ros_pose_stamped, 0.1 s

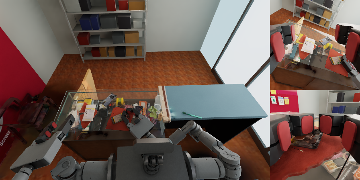R 510 162 22, 77 63 -3, 63 -77 -1, 2. L 257 510 330, 92 0 -38, 12 -95 28, 106. Camera -124 64 1041, 65 0 -76, -2 -100 -2
right_pose: {position: {x: 0.5104, y: 0.1615, z: 0.0225}, orientation: {x: -0.676, y: -0.240, z: -0.656, w: 0.236}}
right_gripper: {position: 0.0023}
left_pose: {position: {x: 0.2574, y: 0.5101, z: 0.3296}, orientation: {x: 0.822, y: 0.129, z: 0.549, w: 0.084}}
left_gripper: {position: 0.1060}

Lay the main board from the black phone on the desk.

right_pose: {position: {x: 0.5114, y: 0.1616, z: 0.0364}, orientation: {x: -0.673, y: -0.236, z: -0.661, w: 0.234}}
right_gripper: {position: 0.0000}
left_pose: {position: {x: 0.2575, y: 0.5099, z: 0.3298}, orientation: {x: 0.821, y: 0.129, z: 0.549, w: 0.084}}
